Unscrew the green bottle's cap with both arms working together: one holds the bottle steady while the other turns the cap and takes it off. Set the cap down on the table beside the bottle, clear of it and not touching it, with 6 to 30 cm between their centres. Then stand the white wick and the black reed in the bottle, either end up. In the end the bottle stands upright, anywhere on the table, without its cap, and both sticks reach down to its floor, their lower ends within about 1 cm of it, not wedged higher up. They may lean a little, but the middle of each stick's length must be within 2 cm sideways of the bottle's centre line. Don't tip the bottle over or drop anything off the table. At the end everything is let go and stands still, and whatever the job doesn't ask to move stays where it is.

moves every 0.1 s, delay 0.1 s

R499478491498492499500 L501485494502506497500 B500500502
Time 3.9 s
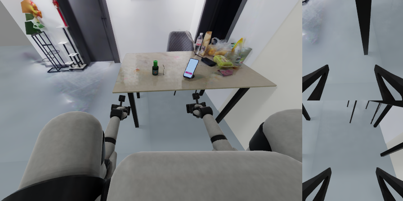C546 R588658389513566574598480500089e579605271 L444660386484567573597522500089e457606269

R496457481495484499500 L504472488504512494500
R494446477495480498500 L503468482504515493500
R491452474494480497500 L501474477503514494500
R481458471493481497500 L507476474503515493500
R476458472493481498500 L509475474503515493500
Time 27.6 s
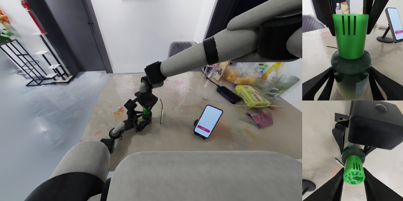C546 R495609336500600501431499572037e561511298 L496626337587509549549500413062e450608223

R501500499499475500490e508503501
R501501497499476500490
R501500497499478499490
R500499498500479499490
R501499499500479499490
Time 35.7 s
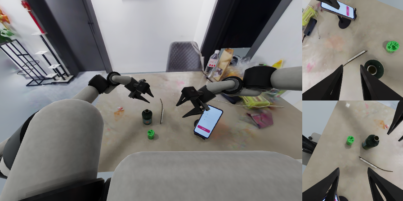C546 R533589317435576496471480594056e609508255 L502595340570571487442544431033e419573270

R522480505494516510500 L514510513509513511500e512483530
R522480505494516510500 L513511512509514511500e511478529
R522480506494516510500 L511509515511513511500
R522479506494515510500 L512510516511512510500
R523480506494515510500 L513514510509514511500e518486524
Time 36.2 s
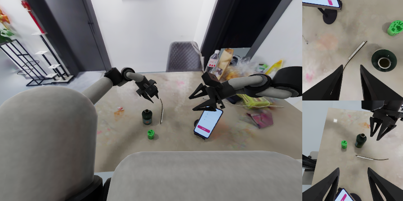C546 R544579319422562509503490599056e610507241 L508602346548586485418538456033e428568284

R523480506494516510500 L513516509508514511500e518482525
R524481506493517510500 L511512514509513511500
R515487504496510506500 L514509515510513509500
R506494502500503502500 L514513511509515511500e523485521
R501498501 L513518507508515511500e523481520
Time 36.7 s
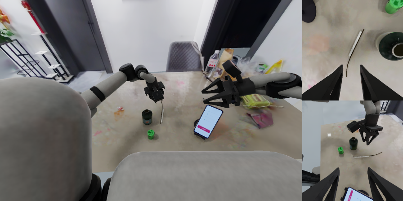C546 R552572321418553520523499597056e610507232 L512610349528595487405525479033e437564293

R500498501 L512513512509514510500
R500498502 L515510513509513508500
R500498502 L513513507508512508500
L508512502505509506500e514483510
L503511502503506504500e509478508
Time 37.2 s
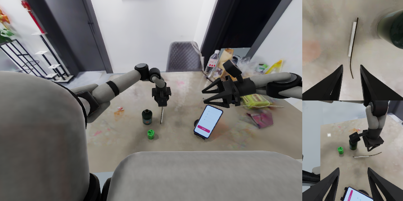C546 R552572321418553520523499597056e610507232 L517619352507600495400507503033e447560300

L503505507504504501500
L504503506503503500500
L507506501501503500500
L506508501501503500500e507491504
L505509500502503500500e506490504
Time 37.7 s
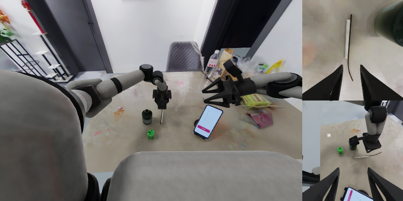C546 R552572321418553520523499597056e610507232 L516623353500600498400501509033e450556302

L504506502502503500500
L505501504
L505501502
L505500501
L505500501
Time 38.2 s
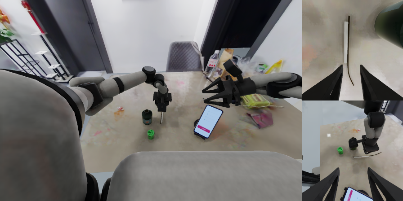C546 R552572321418553520524499597056e610507232 L516626352498600499401498512033e451554303

L505500501
L505500501
L503500501
hold
hold
hold
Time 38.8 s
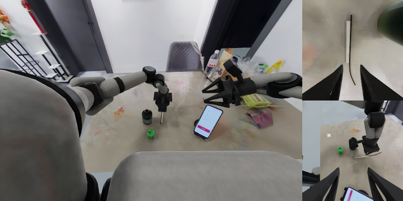C546 R552572321418553520523499597056e610507232 L517626352499600499401499512033e452554303

hold
L501509510500500500485
L503517517500500500485
L504516513500499499493
L507514506
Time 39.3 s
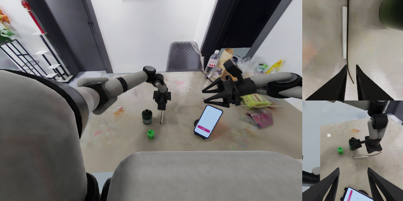C546 R552572321418553520523499597056e610507232 L517629358499600501401499512017e456555305

L505512508
L503511508
L504510505
L504508504
L503506502
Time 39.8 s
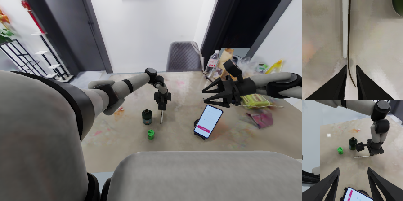C546 R552572321418553520523499597056e610507232 L518634362499600501401499512018e462558306

L502506500
L501508499
L500509499
L501509498
L501505498
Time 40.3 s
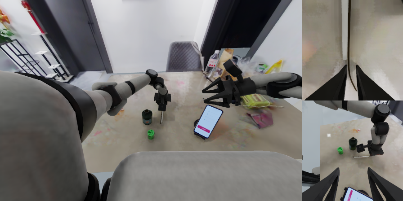C546 R552572321418553520523499597056e610507232 L519637363500600501401499512018e464560306

L501502498
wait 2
L501502499
L501503499
L501502499
L501502499
L501502499500500500482
L500502499500500500482
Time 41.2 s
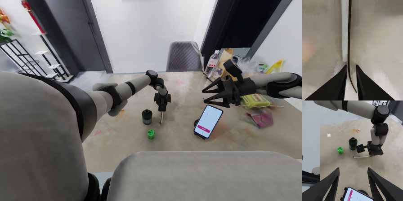C546 R552572321418553520523499597056e610507232 L519638363500600500401500512012e464560306

L499502500500500501493
L499502500
L498502500
L498502500
L498502500
L498502500
L498502500
L498502500
L498502500
L498502500
L498502500
L498502500
L498502500
L498502499
L498502500
hold
L498502500
L494488499497497499498
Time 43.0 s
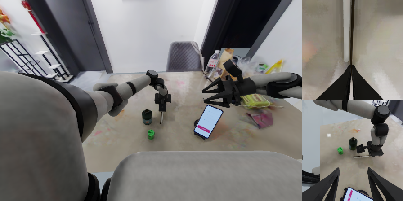C546 R552572321418553520523499597056e610507232 L519638362500600500401500513003e465560306

L491475499494495497497
L489470501492492495497
L488473503490490494497
L488479499488489493497
L489480497488489493497
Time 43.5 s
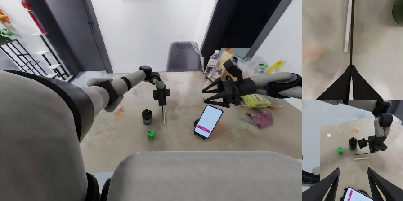C546 R552572321418553520523499597056e610507232 L519628361513598486401513499003e462555307

L490479496488490493497
L489478497488489494497e496483501
L490479497488489493497e495483500
L490478497488489493497
L491479496488489493497
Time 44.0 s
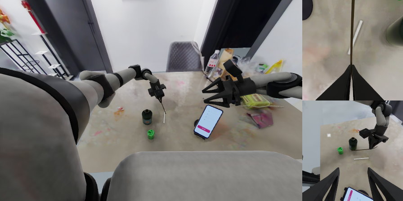C546 R552572321418553520523499597056e610507232 L516618358533589469406526476003e459550307

L489481495488490494497
L489481494487490493497e489490496
L492479493487490493497e488490495
L490479496488490493497
L489479494488490493497
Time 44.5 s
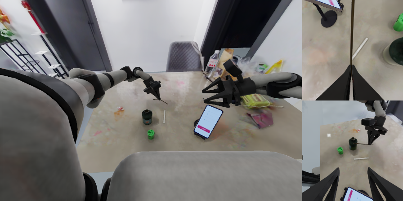C546 R552572321418553520523499597056e610507232 L513610355553574458418530451003e453548304

L490480492487490493497
L491481491487491493497
L490480492487490492497
L490481490487491492497
L490482490487490491497
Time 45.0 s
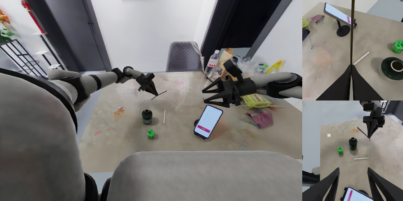C546 R552572321418553520523499597056e610507232 L510600353571555455434528430003e443546300

L491481491487489491497
L491482491487489491497e481490486
L491481493488488491497
L491481493488488491498
L491478494488488490497
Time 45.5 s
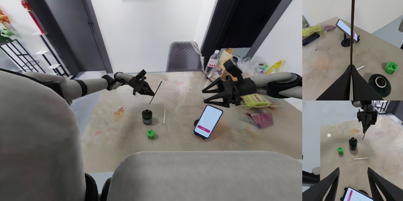C546 R552572321418553520523499597056e610507232 L505593347585533458451517414003e433544293

L489482492488488491497
L488485491487488491497
L488486491487488491497
L488485491487488491497
L491491493490491493497
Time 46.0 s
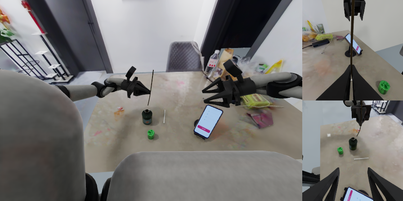C546 R552572321418553520523499597056e610507232 L500585343595511471471503404003e424540284

L493497496493493495497
L496500497494494496497
L497501496495495496497
L498499498496496496497
L500497500498498497497
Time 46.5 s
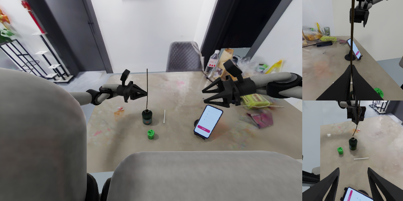C546 R552572321418553520523499597056e610507232 L496586340598502480480494402003e421539279

L501496501
L501495501
L501495501
L502495501
L501496501
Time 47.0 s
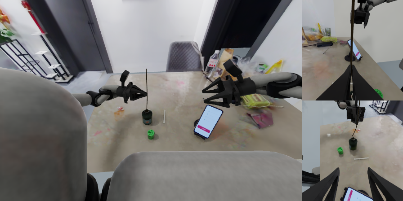C546 R552572321418553520523499597056e610507232 L496586340598500481481493402003e421540279

L500498501
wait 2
L500505502
L501510504
L500516502
L500518499
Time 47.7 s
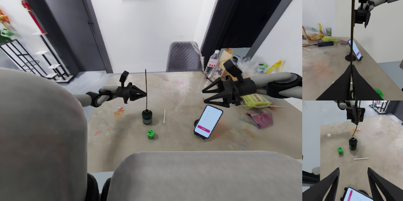C546 R552572321418553520523499597056e610507232 L495587341598500482482492402003e421541279

L500523496
L499528494
L500521494
L501518493
L500517494
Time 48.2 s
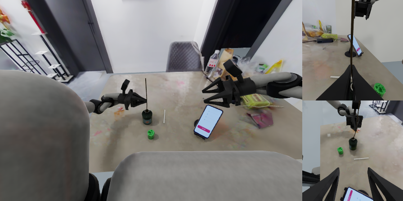C546 R552572321418553520523499597056e610507232 L495597339598499483483492402003e422547280

L499520493
L500518493
L500513495
L500510496
L500510497
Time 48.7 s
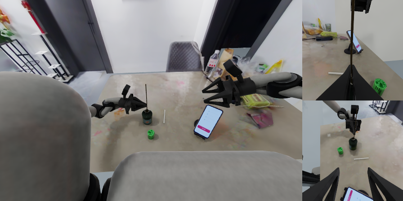C546 R552572321418553520523499597056e610507232 L495603338599499483483492402003e423551281

L500510498
L500510497
L500510496
L500508496
L500504497501502501514
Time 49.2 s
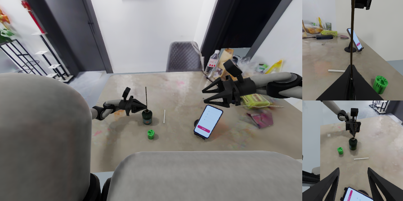C546 R552572321418553520523499597056e610507232 L495607337599499484484492402003e423553281

L500502498501502501506
L500502498e498504498
L500502498e498504497
L501502496
L501503496
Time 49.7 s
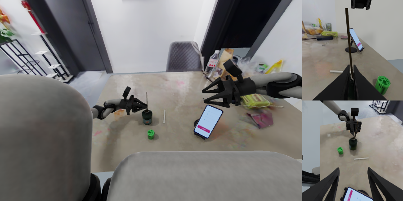C546 R552572321418553520523499597056e610507232 L496606338599499483483494402007e423554281

L500502497
L499502498500501500527
L500500499500500500527
L500500498500501500516
L500498501
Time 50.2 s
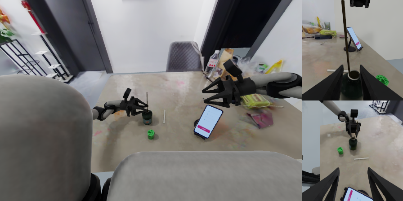C546 R552572321418553520523499597056e610507232 L496608337598500482482493402032e423555281

hold
hold
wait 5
L486497498501500503500
L471494497503501507500
L473494498503501506500
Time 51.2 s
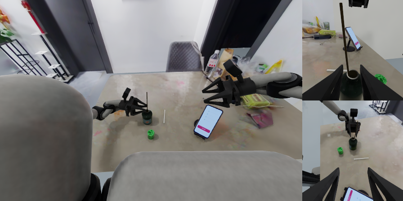C546 R552572321418553520524499597056e610507232 L491607336598504481481494402033e422552280

L489493490505502510500
L499494479507504514500
L506489480509504516500
L504489485510502517500
L506490483511503516500
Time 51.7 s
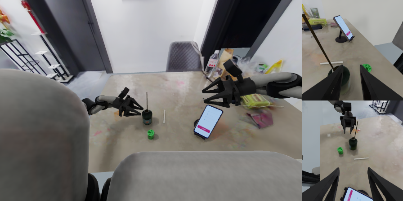C546 R552572321418553520523499597056e610507232 L489604327593526473473499404033e419539275

L508490482511504515500
L508490482511504515500
L508490482512505515500
L509490481512506514500e498476480
L509489481512506513500e498479479
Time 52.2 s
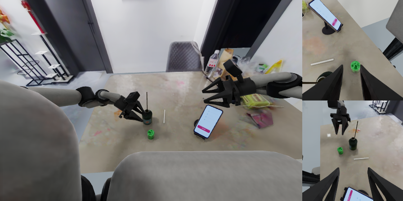C546 R552572321418553520523499597056e610507232 L493601315577556469460505409033e418523268

L511491479512507512500
L512490482513507512500
L517494481512509511500
L520496484512509510500
L524503495512510509500
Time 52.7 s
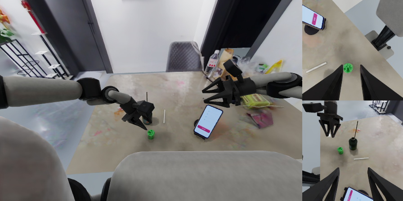C546 R552572321418553520523499597056e610507232 L499598302553580472442510419033e419515263

L527509503512512508500
L525513513512514508500
L523514517511514507500
L518515522510514507500
L513516524510514507500
